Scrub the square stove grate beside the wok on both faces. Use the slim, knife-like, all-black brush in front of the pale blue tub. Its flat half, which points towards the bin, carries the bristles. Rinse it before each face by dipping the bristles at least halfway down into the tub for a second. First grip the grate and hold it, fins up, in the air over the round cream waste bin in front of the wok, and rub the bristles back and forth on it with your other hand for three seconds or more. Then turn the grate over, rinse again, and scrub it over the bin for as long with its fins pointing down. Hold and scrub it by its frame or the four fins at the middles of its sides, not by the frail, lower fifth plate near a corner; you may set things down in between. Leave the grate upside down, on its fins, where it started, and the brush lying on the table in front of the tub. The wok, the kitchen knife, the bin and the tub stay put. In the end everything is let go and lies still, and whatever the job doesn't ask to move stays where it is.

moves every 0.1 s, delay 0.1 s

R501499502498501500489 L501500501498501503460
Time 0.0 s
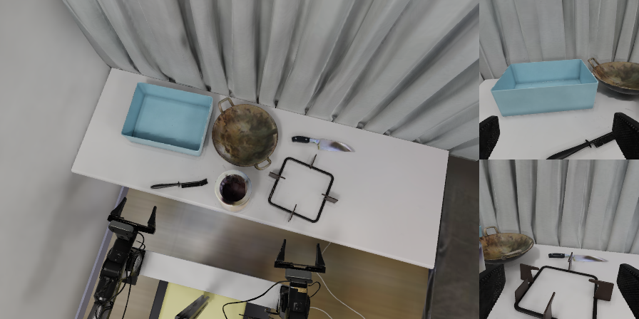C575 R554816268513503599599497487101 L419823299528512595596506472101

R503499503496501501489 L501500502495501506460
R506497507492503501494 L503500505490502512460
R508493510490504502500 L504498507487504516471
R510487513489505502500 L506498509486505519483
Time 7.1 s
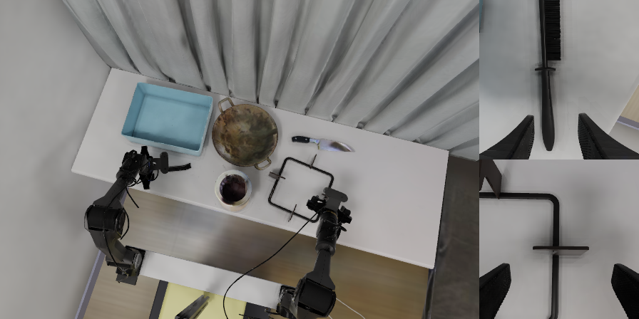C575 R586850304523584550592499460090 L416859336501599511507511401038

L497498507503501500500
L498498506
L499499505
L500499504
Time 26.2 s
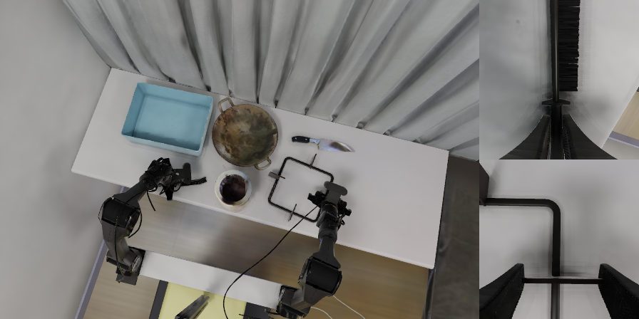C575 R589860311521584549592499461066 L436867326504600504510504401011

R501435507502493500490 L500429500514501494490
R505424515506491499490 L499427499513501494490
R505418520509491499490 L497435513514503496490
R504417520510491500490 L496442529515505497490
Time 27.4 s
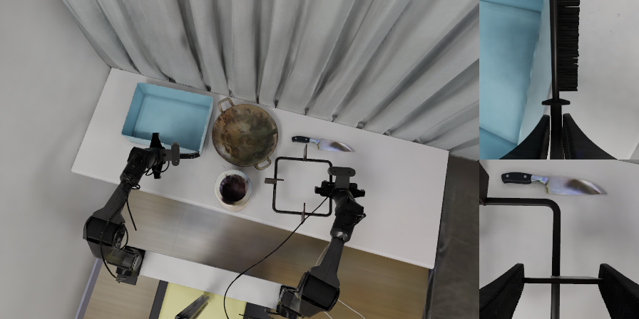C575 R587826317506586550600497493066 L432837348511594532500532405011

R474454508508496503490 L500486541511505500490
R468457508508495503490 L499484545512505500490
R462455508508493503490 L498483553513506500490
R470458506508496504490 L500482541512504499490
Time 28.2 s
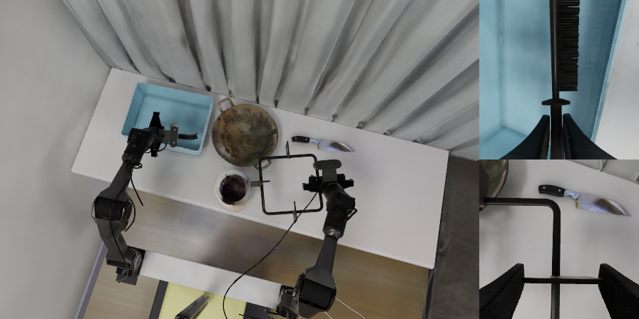C575 R573818321498586551600497509066 L429840370511591540489541410011

R466467505508496504490 L501476541514504499490
R463468505508496505490 L501474546514505499490
R460469507508495505490 L499472554516506499490
R468470505508497505490 L499471541514504499490
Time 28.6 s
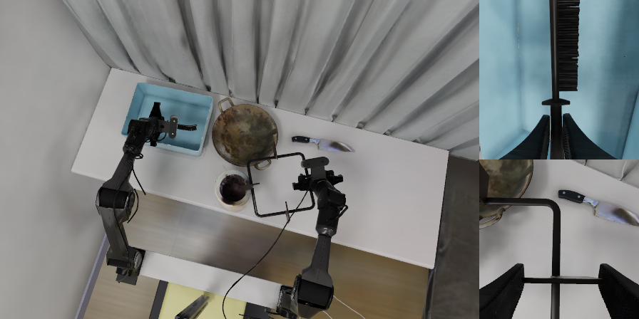C575 R564817323493586551598497517066 L428841382512589545484546413011

R466470506508497505490 L499479537512504499490
R461470507508496506490 L500486539512504499490
R461470508508496506490 L501487539512504499490
R459470509508496506490 L501496529509502499490
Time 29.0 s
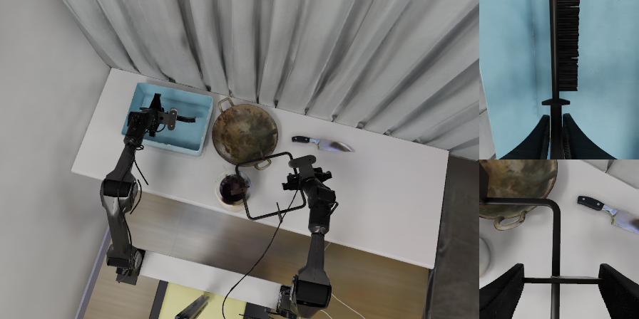C575 R553817325488586550596497527066 L427847393514587547478549415011

R459471509508496506490 L503501521507501499490
R461472509507497507490 L504502517507500499490
R470472507507498506490 L504492516508500498490
R477471506507500506490 L505487516509500498490
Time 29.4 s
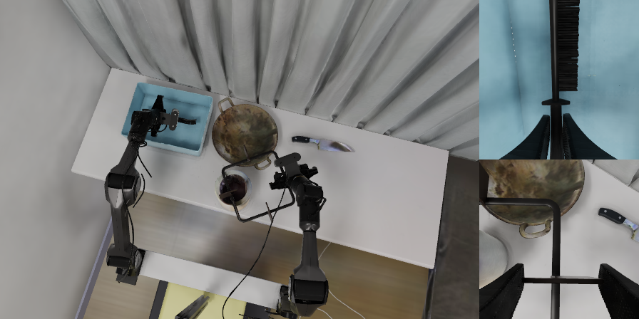C575 R543817326484585550594497535066 L426858394513589543477545414011

R482471505507501506490 L505485515509501498490
R486471505507502506490 L505485515508500498490
R487471504507503506490 L505484514508500498490
R488470504507503506490 L505481514508500498490
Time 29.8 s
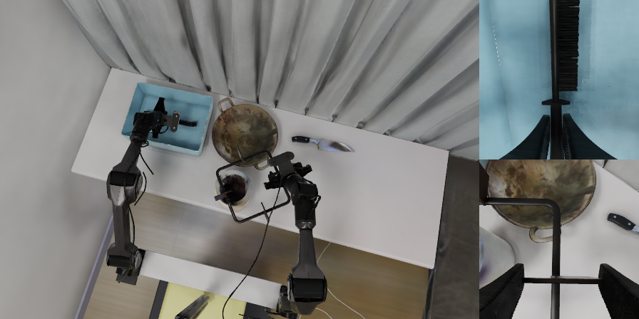C575 R539818327482585549593498538066 L426866394512590541477543413011

R489470504507503506490 L505476516509500498490
R489470504507503506490 L505474516510500498490
R490470503507503506490 L506473516510500498490
R490470503507503506490 L506475516509500498490
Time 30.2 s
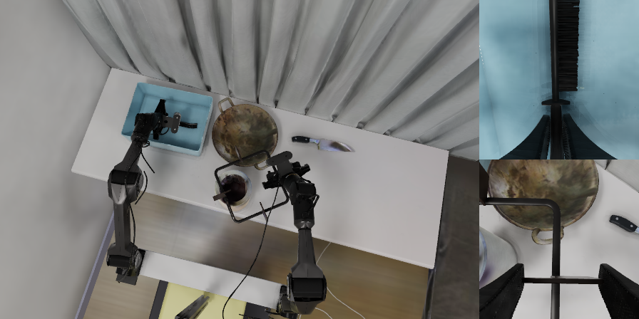C575 R537818327482585549592498539066 L426868394512590541477543413011

R490470503507503506490 L505478515508500498490
R491470504507503506490 L505477514508500498490
R492470504507503506490 L505476513508500498490
R494470503507503506490 L505476512508500498490
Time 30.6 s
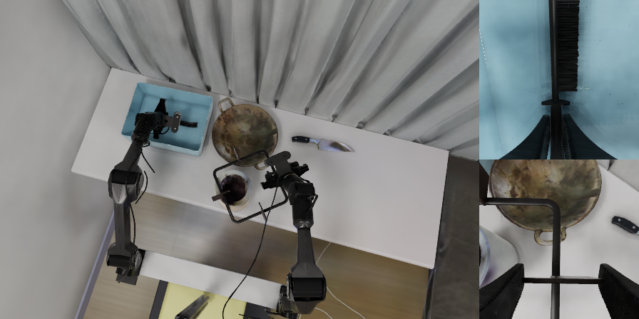C575 R537818328481585549592498539066 L426868395512590541477543413011

R494470503507504506490 L505476512508500498490
R493470503507503506490 L505476512508500498490
R493470503507503506490 L505476512508500499490
R494473502506503506490 L504478511507500499490
R495479500504503505490 L503480509506500499490
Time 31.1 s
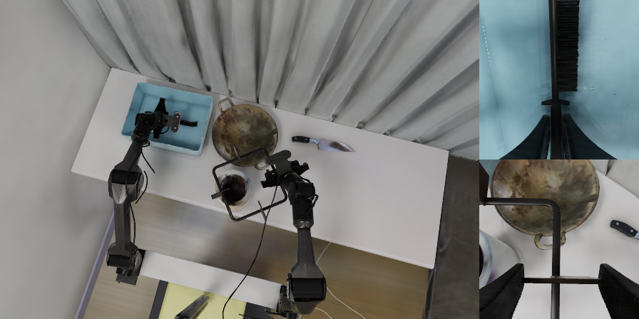C575 R536814329480583552592498538066 L426868396512589543477545414011

R497488499502502503490 L502481507505500499490
R499496499 L502484506504500499490
L502489504
L501496502
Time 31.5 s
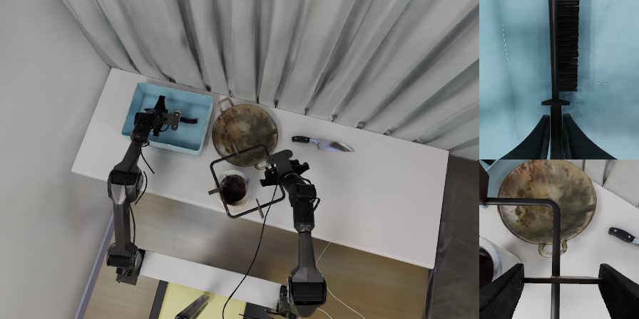C575 R535810329479581555593500536066 L427863398513587547478549416011

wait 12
L500488499501500500490
L500476499502500499490
L500455498505500499490
L499439496506500498490
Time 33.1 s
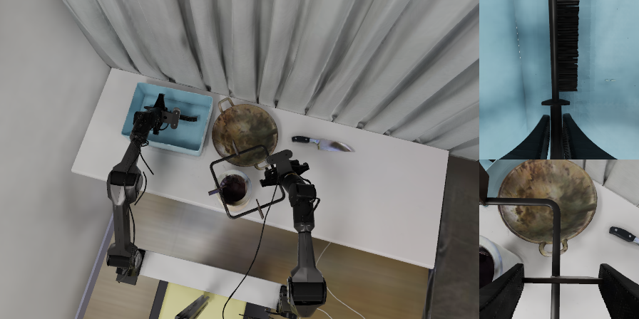C575 R535810329479581555593500536066 L427857399514585550478552417011

L498431494508500498490
L498430492508499498490
L495432488512498498490
L493436483516496498490
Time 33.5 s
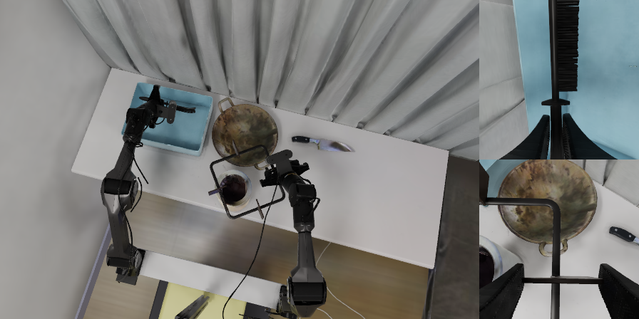C575 R535810329479581555593500536066 L428836398516579559479561424011

L491442476520495497490
L490445474523495497490
L490449468525496497490
L491452465525496496490
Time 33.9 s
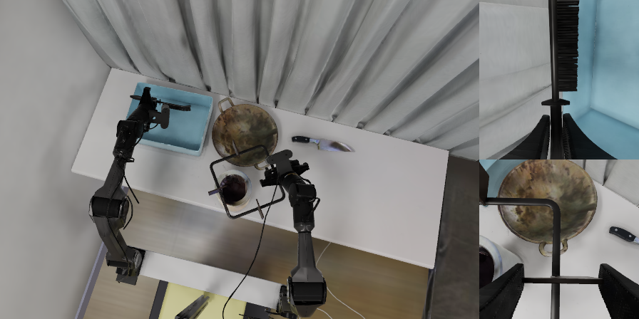C575 R535810329479581555593500536066 L425813388515562577484578440011

L493456459526497496490
L494460456526498495490
L498469458523500496490
L502477462520501496490
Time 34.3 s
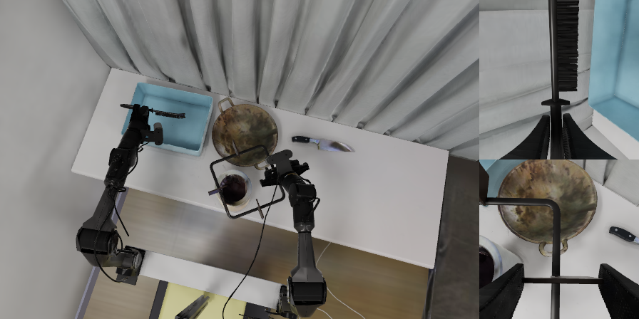C575 R535810329479581555593500536066 L423800374516542590488591460011

L504483466518502496490
L504492480512502497490
L510496481511504497490
L516498477511506497490
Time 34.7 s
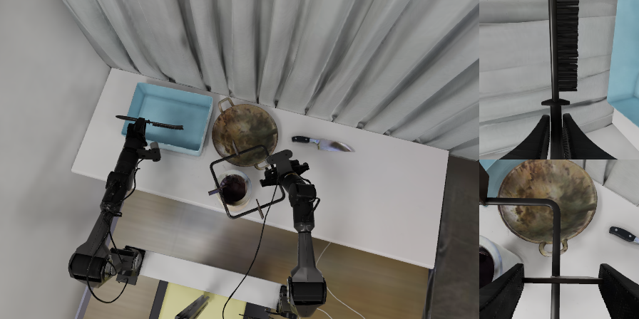C575 R535810329479581554593500536066 L424792361518524595491597477011

L520498471512508496490
L516500481509506497490
L520501483508507497490
L526504481507509497490
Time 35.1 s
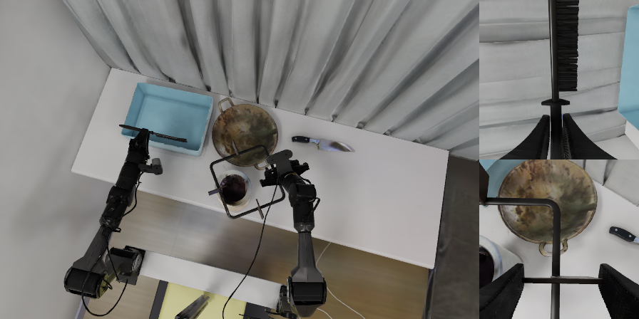C575 R535810329479581554593500536066 L429789350526511596493599490011

L531506476507511497490
L524507485505508498490
L526508487503509498490
L531509487502511498490
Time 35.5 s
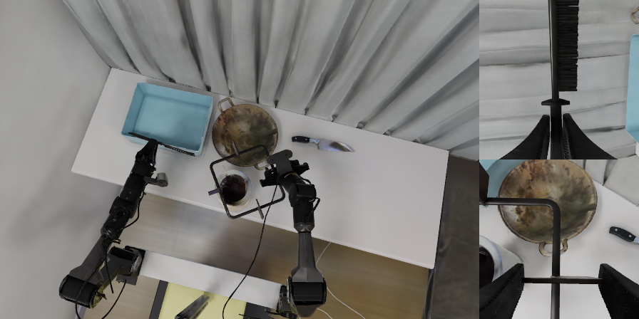C575 R535810329479581554593500536066 L436788342535504593495600497011

L537510483502513498490
L529510489501510498490
L531511490501510499490
L535512488500511499490
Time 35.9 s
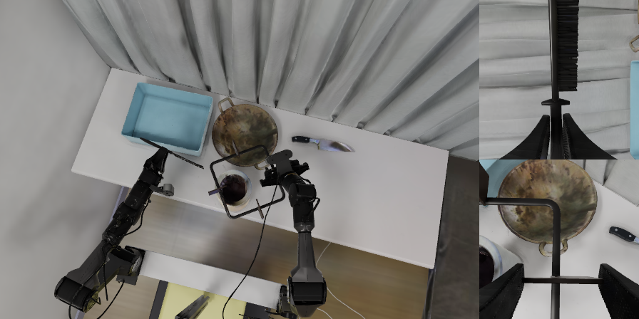C575 R535810329479581554593500536066 L445788336546501589496600501011

L541513485500514500490
L531512491499510500490
L530512490499510500490
L531513489498510500490
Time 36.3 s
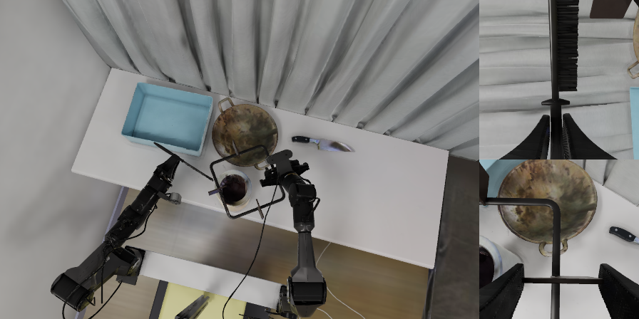C575 R535810329479581554593500536066 L455788330557500582497600503011

L531513488498510500490
L528513490499509500490
L523513494499507500490
L520513496499506500490
